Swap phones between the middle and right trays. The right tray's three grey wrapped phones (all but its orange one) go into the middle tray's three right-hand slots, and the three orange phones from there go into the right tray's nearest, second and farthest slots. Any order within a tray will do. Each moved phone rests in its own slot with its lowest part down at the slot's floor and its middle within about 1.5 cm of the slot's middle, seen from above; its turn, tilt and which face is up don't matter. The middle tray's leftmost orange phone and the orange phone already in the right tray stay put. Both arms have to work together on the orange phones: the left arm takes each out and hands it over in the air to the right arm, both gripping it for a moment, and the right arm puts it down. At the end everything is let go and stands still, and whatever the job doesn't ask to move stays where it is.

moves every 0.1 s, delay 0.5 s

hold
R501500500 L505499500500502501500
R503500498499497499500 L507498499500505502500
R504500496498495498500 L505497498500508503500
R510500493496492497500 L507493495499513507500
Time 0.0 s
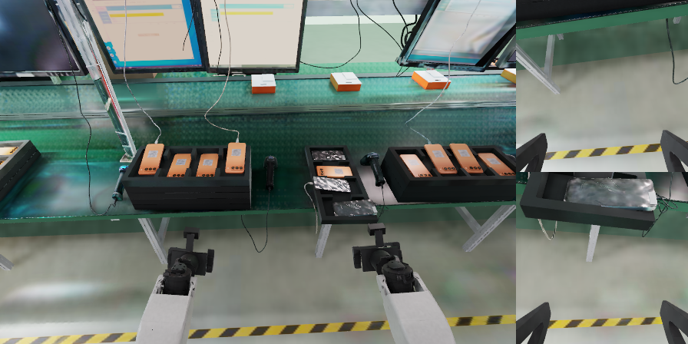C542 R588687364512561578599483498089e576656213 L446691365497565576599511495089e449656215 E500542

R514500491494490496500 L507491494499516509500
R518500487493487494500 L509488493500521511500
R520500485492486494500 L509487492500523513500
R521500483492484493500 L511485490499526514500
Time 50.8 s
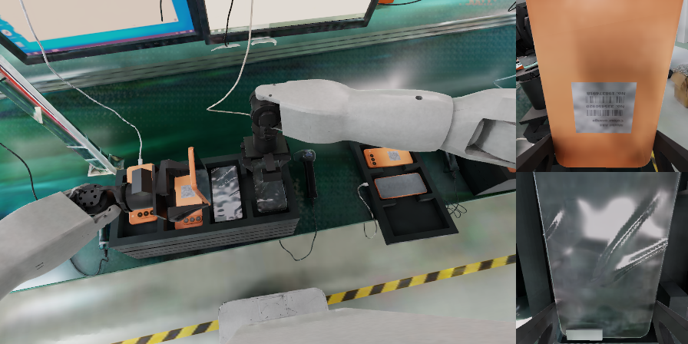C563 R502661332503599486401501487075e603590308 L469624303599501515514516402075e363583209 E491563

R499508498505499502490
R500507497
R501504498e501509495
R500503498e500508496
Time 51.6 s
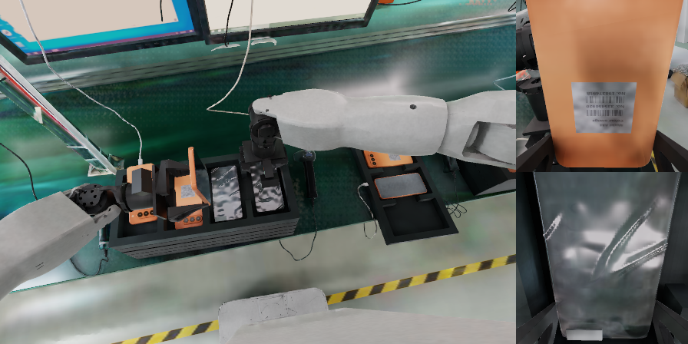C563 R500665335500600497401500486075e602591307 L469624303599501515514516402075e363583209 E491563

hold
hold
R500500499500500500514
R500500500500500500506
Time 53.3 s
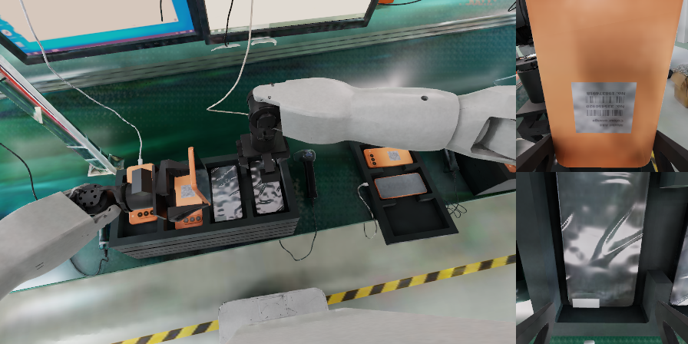C563 R499652333500600496401499485081e605588308 L469624303599501515514516402075e363583209 E491563

R511479486480520517500 L533499506
R514482481478520518500 L545497506
R515485480477520517500 L550497505
R514483482477521517500 L545498504
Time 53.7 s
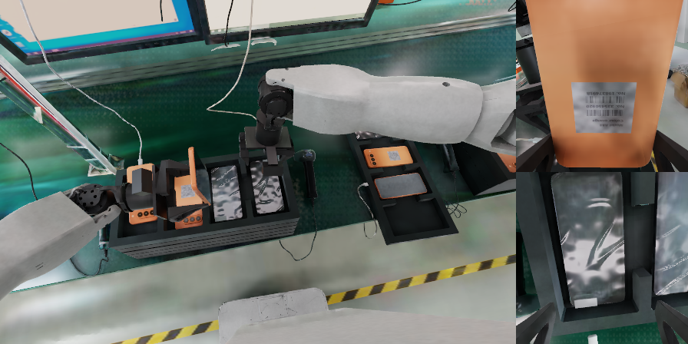C563 R500646330488598484401487496081e610585307 L470624303599501515514516402075e363583210 E491563

R513481484477521518500 L539498504
R514481482477520518500 L525499503e512519509
R514483482477520517500 L516500502e509514504
R514483481477520517500 L508501500
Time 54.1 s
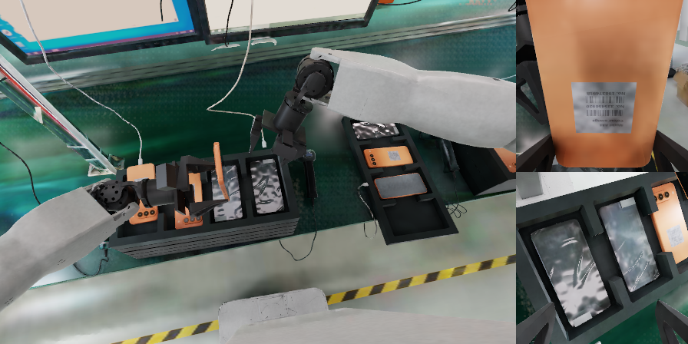C563 R501634324457583465411465527081e624586299 L482624306599502516515517403075e366589214 E491563

R513482481477520517500e532505456 L504505497
R513483482478519517500e529504458 L501504497
R511482482477520518500e527501459 L501503498
R508485481480516516500e522499465 L501502499
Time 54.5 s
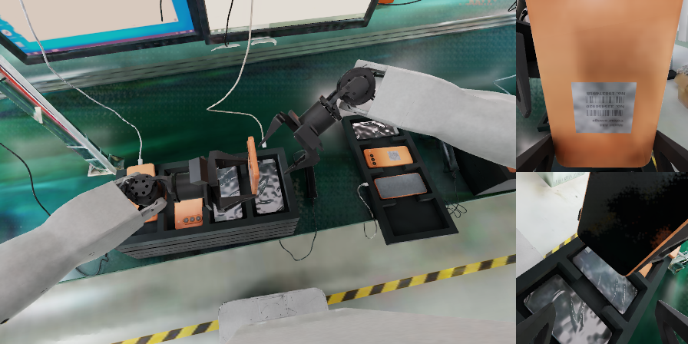C563 R505622317423549460439458567081e640588284 L495622309599501515514518403075e371597220 E491563

R506490482483512512500 L501502499
R499494488489508507500
R492496492494505504500
R491497496498502502500
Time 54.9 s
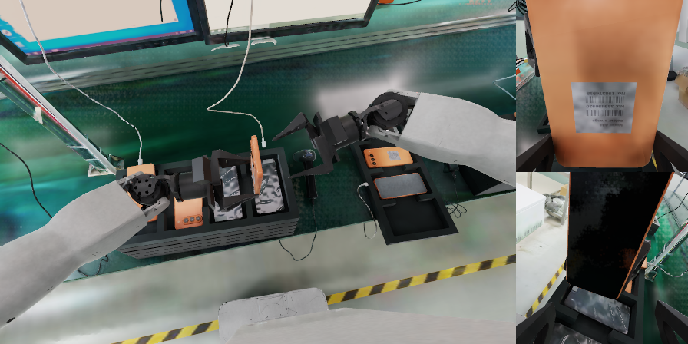C563 R508612313405517473469469590081e651589270 L495623308599501515514517402075e372598220 E491563

R493499497
R497500500
hold
hold
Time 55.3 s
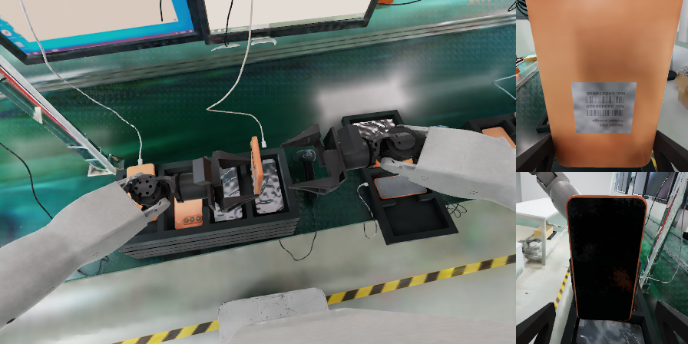C563 R509610307401501485485482597081e655589262 L496623308599502515514517402075e372598220 E491563

hold
R496502500499501501509
R493503499499501501509
R485504497499500502506
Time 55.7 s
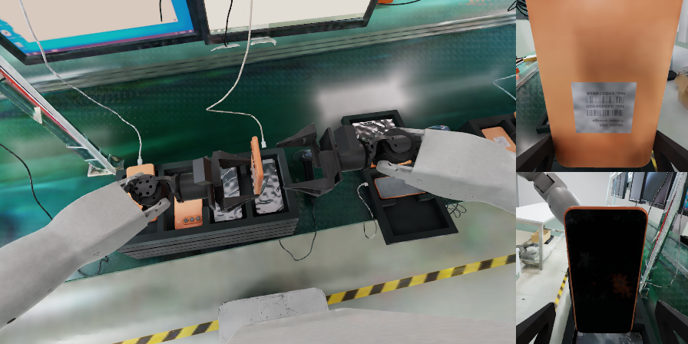C563 R507608307401500485485482597081e654590263 L496623308599501515514517402075e372598220 E491563

R479506496
R477506495499499502500
R478504495
R484503497
R489502498
R495502499
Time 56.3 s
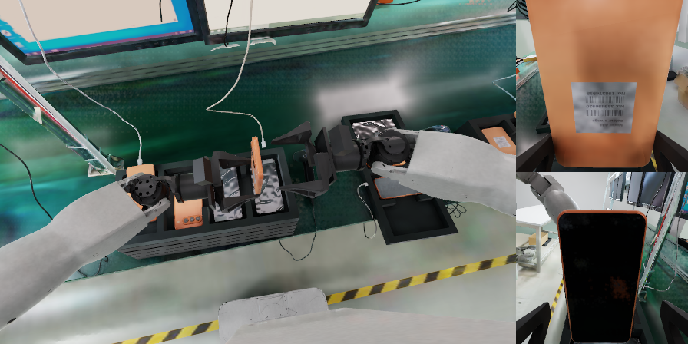C563 R502608307401497486486482597089e651593264 L496623308599501515514517402075e372598220 E491563

R498502500
R500503501
R500503501
R501503501
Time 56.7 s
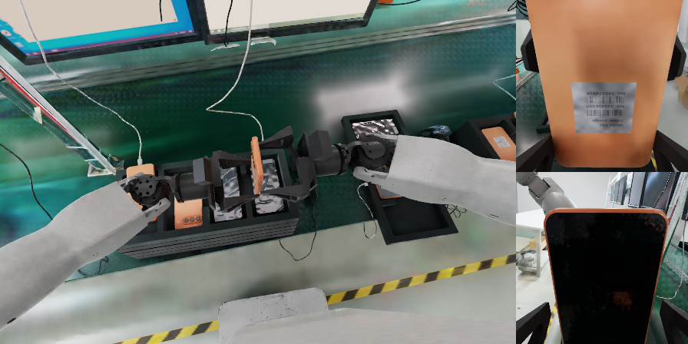C563 R495609305401495484485482597089e647598267 L496623308599501515514517402075e372598220 E491563

R501503500
R500502500
hold
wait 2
R500500500500500500460
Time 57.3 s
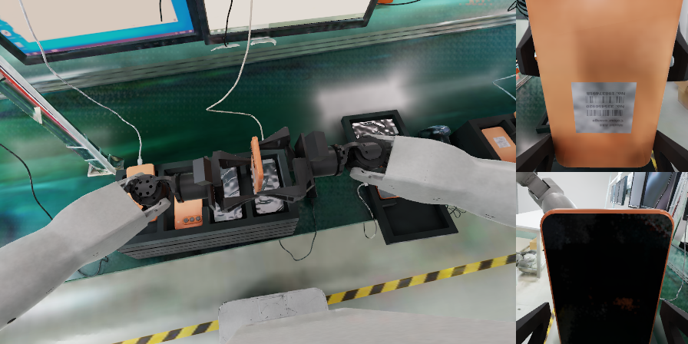C563 R494609305401495484485483597089e646599267 L496623308599501515514517402075e372598220 E491563

R500500500500500500460
R500500500500500500460
R500501500500500500460
R500501500500500500460
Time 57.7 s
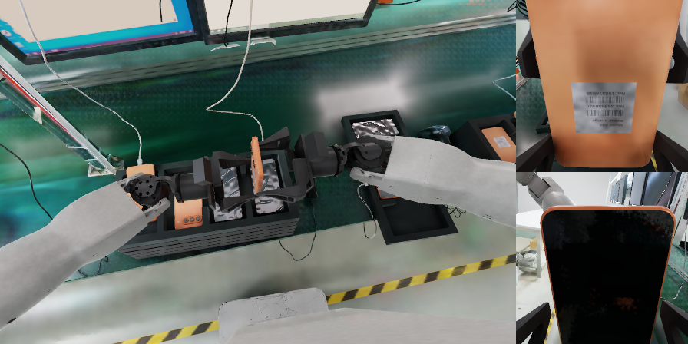C563 R494609305401496484485483597089e646599267 L496623308599501515514517402075e372598220 E491563

hold
hold
hold
hold
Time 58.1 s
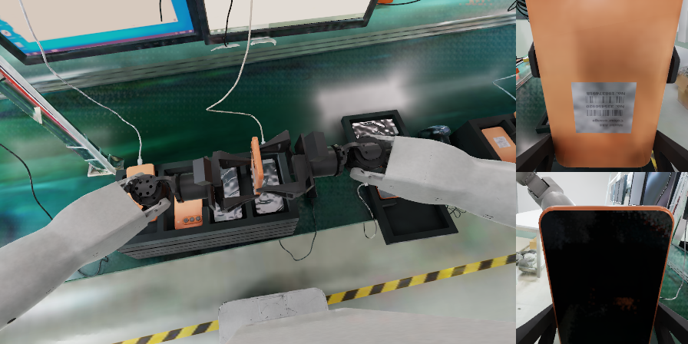C563 R494609305401496485486483597075e646599267 L496623308599502514514517402075e372598220 E491563

L500500500500500499516
R501500500 L500500500500500499516
L500500500500500500515
R500497499 L499503499
R502495500 L494502499
R504496500 L490501498
R515497502 L490501499
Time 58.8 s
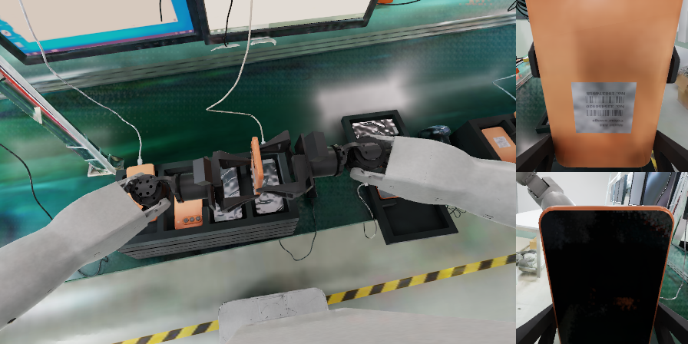C563 R494611305401497485485483597075e646599267 L496623308599500515515517403086e372598220 E491563

R523498503 L490503500501500501500
R526499504501500499490 L491505500503503505500
R525502504501501498490 L490506501504506508500
R526505503501501494490 L484507504507509513500
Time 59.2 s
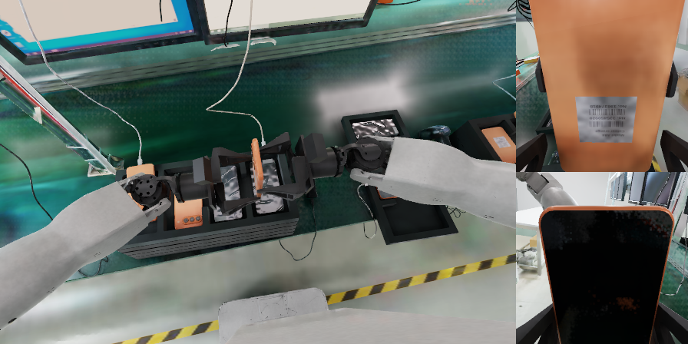C563 R495611305401497485486483598075e647598267 L496623308599500514514517402089e372598220 E491563

R527507503501501491490 L479507508510511516500
R538513504501501485490 L474509509513513520500
R547517506501502481490 L472510510514515523500
R558520509502502477490 L471509511515516524500
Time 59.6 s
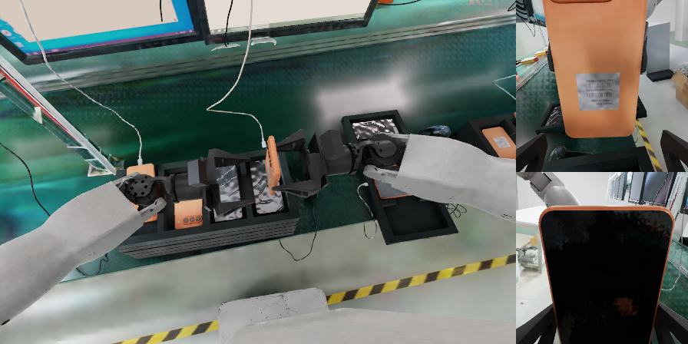C563 R504612307401499485486483597075e652593263 L493624306599505509508520402089e371596220 E491563

R563521510503503475490 L471508512516516524500
R564521509503503475490 L471509511515517524500
R562520508502502476490 L472509509515518523500
R556520507502502478490 L475509510515518523500
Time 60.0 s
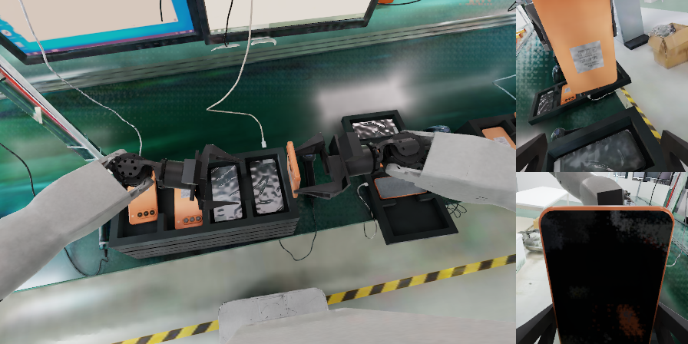C563 R518618307403518486483486598075e660583258 L484629307595531492481535408089e370592225 E491563

R550521506502503480490 L474509510515517523500e504498515
R547525503501502482490 L474508509515517523500e504499513
R547527501501502483490 L476510506514518523500
R549533500501502483490 L476509507514518523500
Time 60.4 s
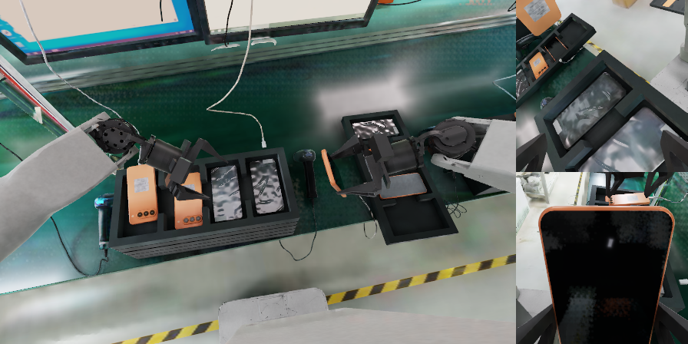C563 R543628310414550489482490598075e668568249 L471633311575564482447541426089e370587232 E491563

R551538499500502483490 L476508508514517523500
R554542498500502482490 L478511507513516520500
R557545496500503480490 L480514506511514518500
R557544495500503480490 L484519503508511514500
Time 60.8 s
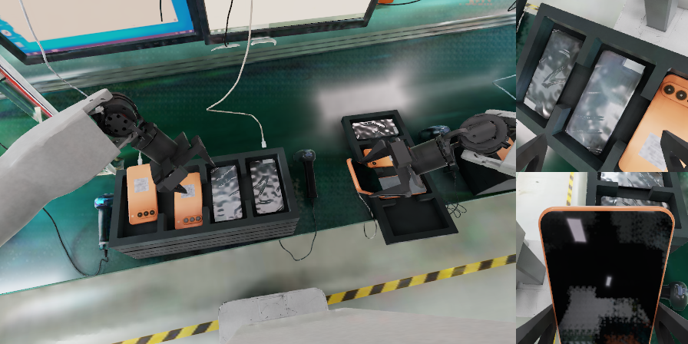C563 R561637311430571492481492598075e671560244 L459638314543589483418530451089e371586237 E491563

R556543496500503481490 L489523502506508511500
R554542497501502482490 L494523501503505506500e501500502
R553541497501502482490 L498525498501503503500e501500502
R544535497500502485490 L498515500
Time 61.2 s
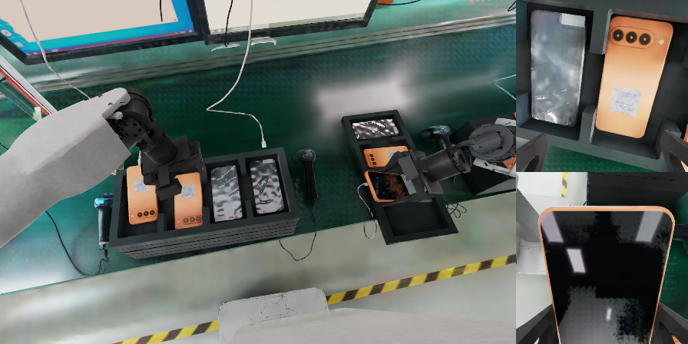C563 R581653311450586496481494598075e672557241 L449643317511599495404510475089e371586239 E491563

R538530498500502487490 L497505505
R525526499500501491490 L499502503
R517523499501501494490 L500502501
R509522499501501497490
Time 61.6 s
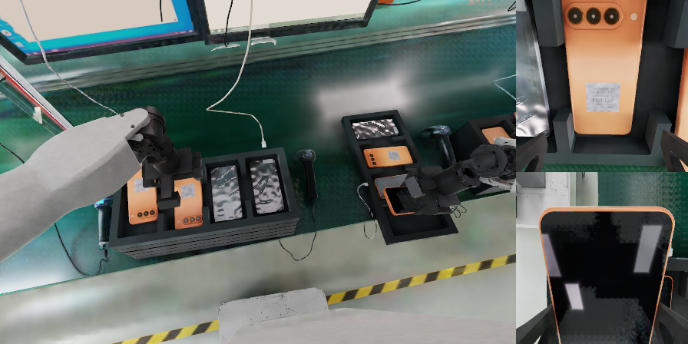C563 R603669310474596498483498598075e673558239 L447654315501600498401501484089e372587239 E491563

R506523499
R503521500 Le498494503
R501519500 Le498493503
R500512500e498512499 L497498503
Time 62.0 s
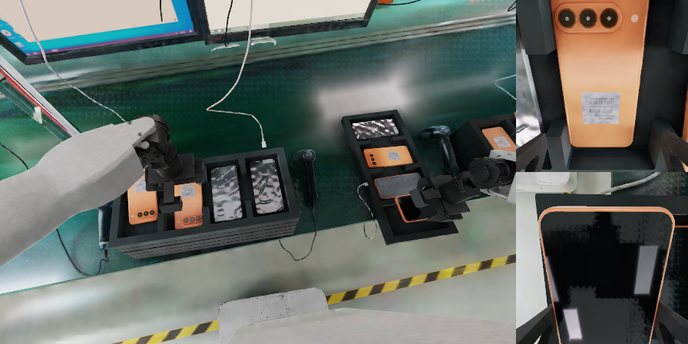C563 R615680309487599498484499599075e672560240 L447655317500600500401500484089e372587239 E491563

R501507500e499509498 L498499502
R502505498
R503506492
R503505493
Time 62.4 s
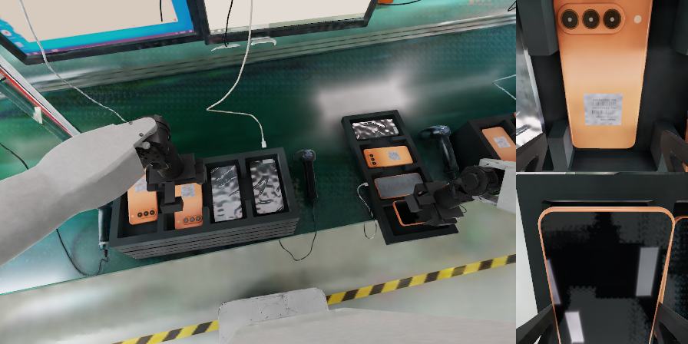C563 R616688309488599499485499599075e671564241 L447656317500600500401500485089e372586240 E491563

hold
hold
hold
hold
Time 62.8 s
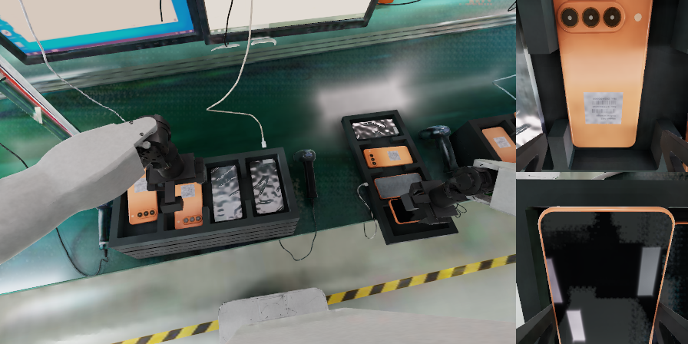C563 R615689310488599500485498599075e671567241 L447655318500600500401500485089e372586240 E491563

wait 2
R498502499
R497504499499500500490
R501509500
R505513501
R506515500
R506515500
R504515499500500496490
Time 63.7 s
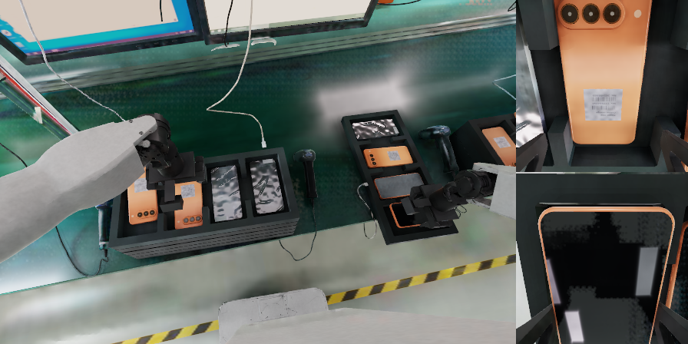C563 R616690308488599498485500599075e671567241 L447654318500600501401500485089e372586241 E491563

R501516498501500492490
R499513498501501492490
R499509498501501495490
R500504498
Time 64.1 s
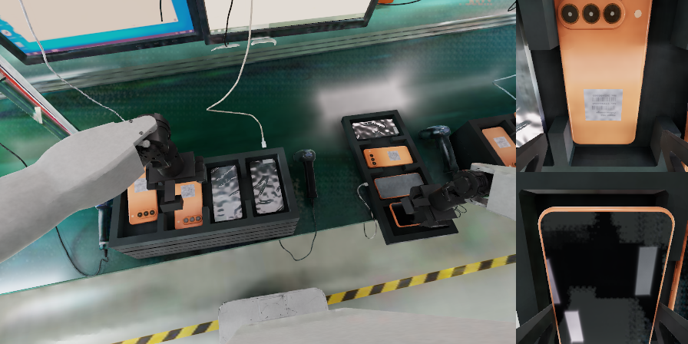C563 R618695310489599498485500599075e670570242 L447654318500600501401500485089e372586241 E491563

R502501499
R502500499
R502500500
R502500500
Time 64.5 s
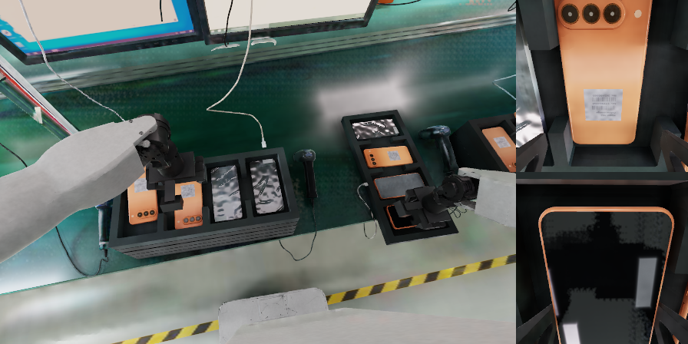C563 R617700310496600499484500599075e668574243 L447654318500600501401500485089e372586241 E491563

hold
hold
hold
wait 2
R500500500500500500514
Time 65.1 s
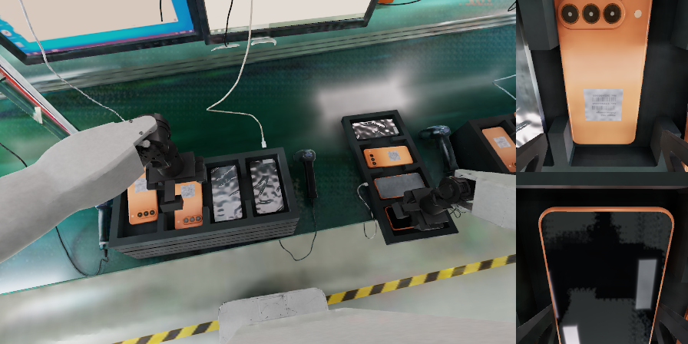C563 R617700310497600500485500599075e668575244 L447654318500600501401500485089e372586241 E491563

R500501499500500500509
R500500500500500500508
hold
R500496500
R500491499
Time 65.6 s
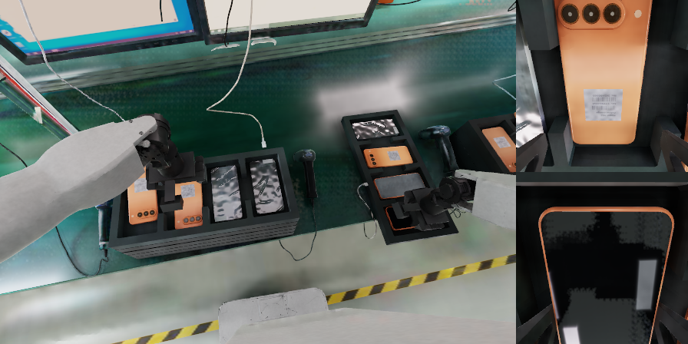C563 R617700309497600499485500599075e668575244 L447654318500600501401500485089e372586241 E491563

R500477500
R501464501
R501464505
R502469511
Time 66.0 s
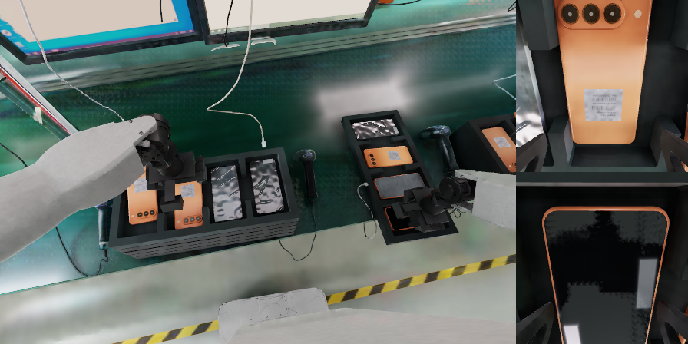C563 R617699309497600500485500599084e669573243 L447654318500600501401500485089e372586241 E491563

R499484521
R494495529
R490500543
R488500551
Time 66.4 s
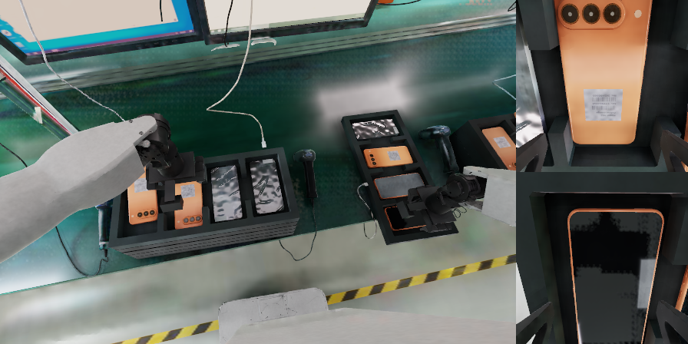C563 R617689308498600499485501599084e670569242 L447654318500600501401500485089e372586241 E491563

R487499557
R486499557
R486500556501499500500
R486499556
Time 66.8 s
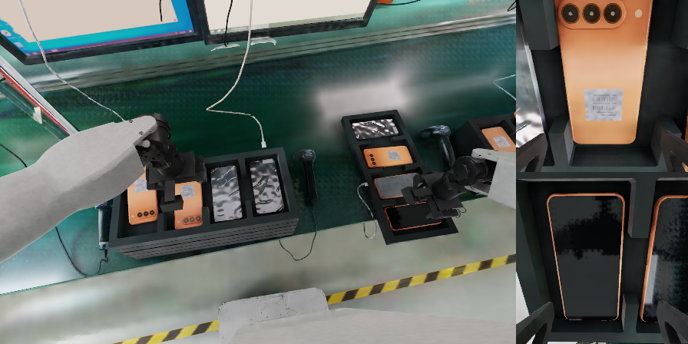C563 R618685318499600498486502599084e669570245 L447654318500600501401500485089e372586241 E491563

R485499557e471532531
R485498558e468530532
R485501554
R485504550
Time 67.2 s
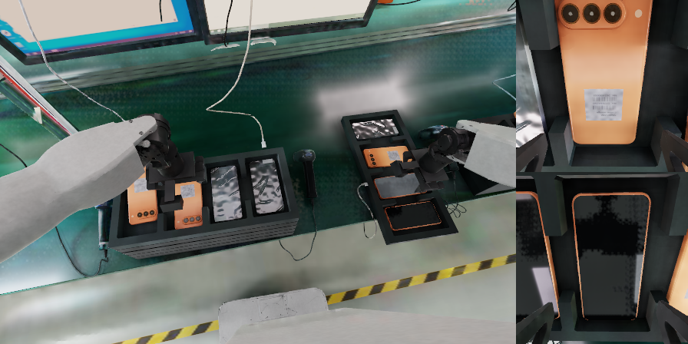C563 R616685339500600499486501599084e661581255 L447654318500600501401500485089e372586241 E491563

R485501554
R485497557
R485497553
R486498548
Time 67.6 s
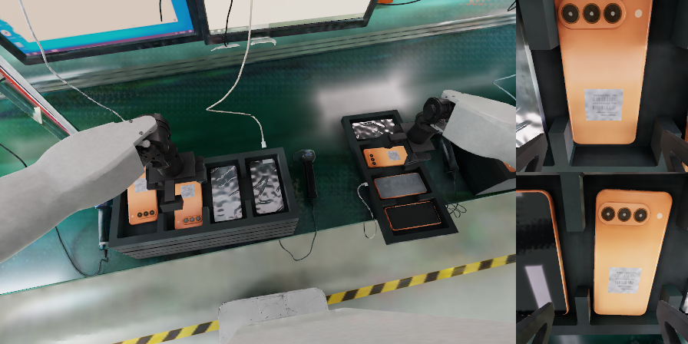C563 R612684362500600500486500599084e650591268 L447654318500600501401500485089e372586241 E491563

R489503534
R490507523
R493513511
R498516504
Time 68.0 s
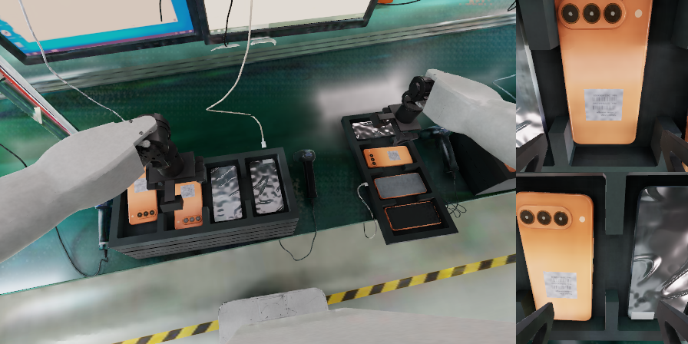C563 R609684382500600500486500599084e636597281 L447654318500600501401500485089e372586241 E491563

R500512501
R499508500
R498504500
R499502499
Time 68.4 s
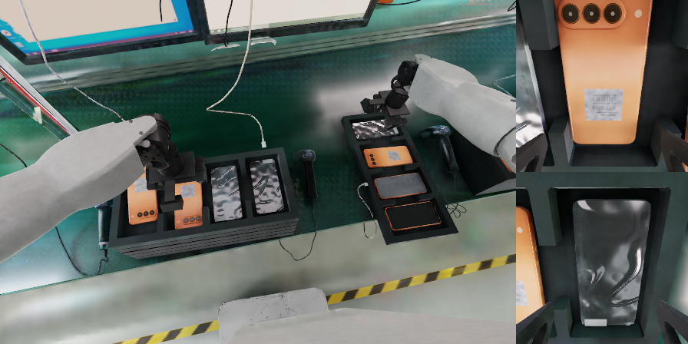C563 R605686393499600501485499599084e625599290 L447654318500600501401500484089e372586241 E491563

hold
hold
R499502499
R499502499
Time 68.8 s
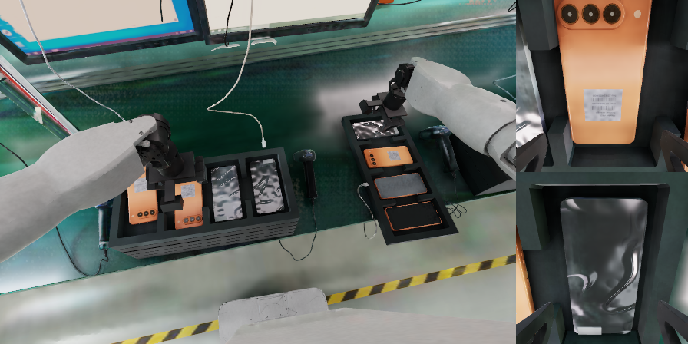C563 R606689394499600501486499599084e622600292 L447654318500600501401500485089e372586241 E491563

hold
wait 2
R499503497500500500506 L501502498
R498504494500501500506 L503504497499500501500
R498509494 L502509497
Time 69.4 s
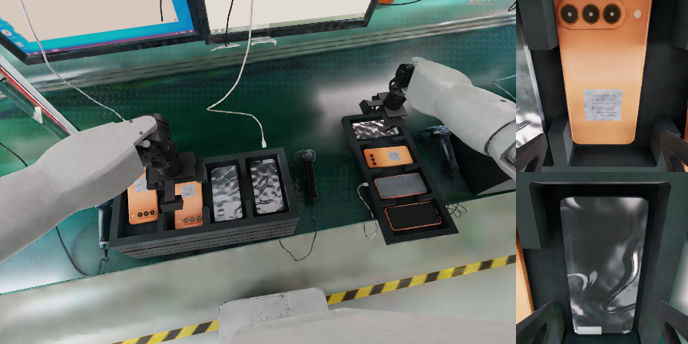C563 R606689394499600501486499599084e622600292 L447654318500600501401500485089e372586241 E491563

R500513496 L502512498
R502514498 L501514500
R501514499 L501516498
R499514500 L501517497
R496514501 L502516497
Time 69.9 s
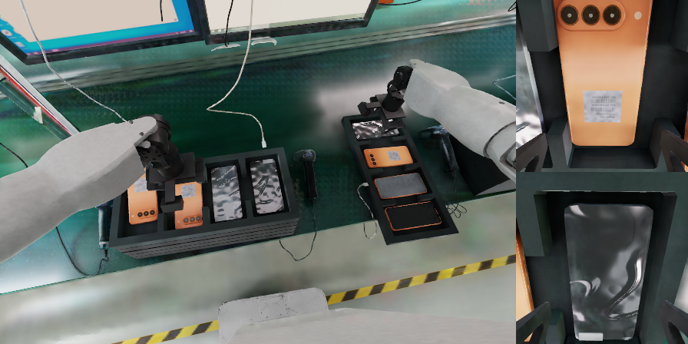C563 R604691392499600501484499599089e622601291 L447655318499600500401499484089e372586241 E491563

R497512501 L502516498
R499511501 L502516498
R500507501 L501512498
R500503500 L501509498
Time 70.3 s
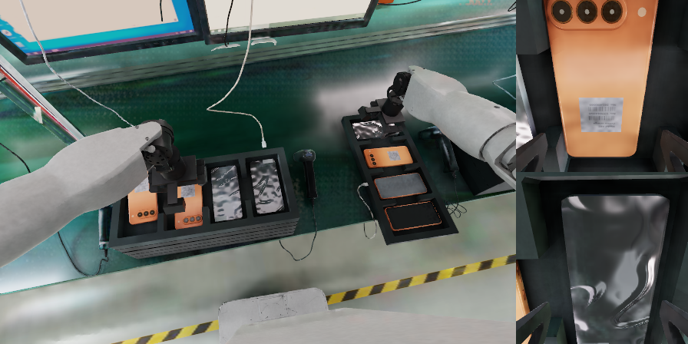C563 R606695392499600501487499599089e621602291 L447659318499600501401499484089e373587241 E491563

L501505498
L501503499e500497503
L501502499e500497503
L500500500
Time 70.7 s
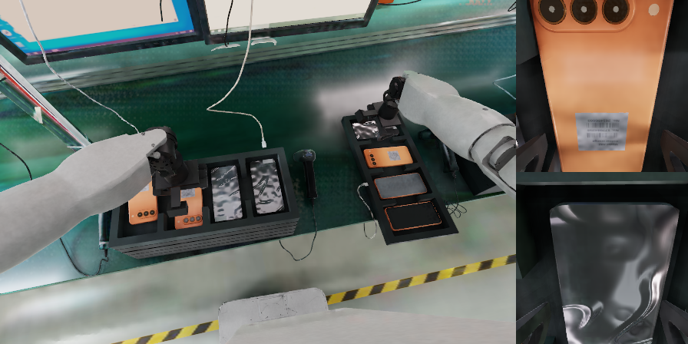C563 R606700392499600500486499599089e617604292 L447665318499600500401499484089e374589241 E491563

hold
hold
R499500501500500500460 L500500500499500500460
R500500501500500500460 L500500500500500500460
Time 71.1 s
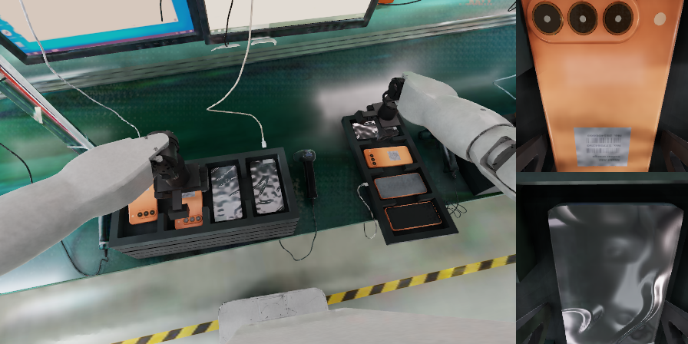C563 R605700392499600500486499599089e617604292 L447667317499600500401499484089e374590241 E491563

R500500499499500500460 L501501500500500500460
R500501499499500500460 L500501500500500500460
R500501499499500500460 L500500500500500500460
hold
